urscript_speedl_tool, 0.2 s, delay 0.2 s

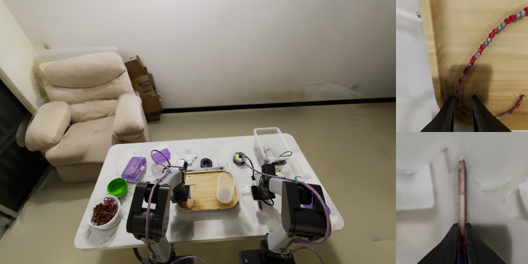R 280 879 399, -2 97 26, 100 1 7, 7. L -111 848 362, 0 100 -3, 99 0 10, 18. Camera 893, -2 71 70, 100 3 0

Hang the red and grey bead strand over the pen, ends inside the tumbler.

speedl(in_tool([0.000, 0.000, 0.000, 0.00, 0.00, 0.02]), a=5) # right
rq_move(255) # right
speedl(in_tool([-0.023, 0.002, 0.005, 0.02, -0.01, -0.31]), a=5) # left
rq_move(205) # left
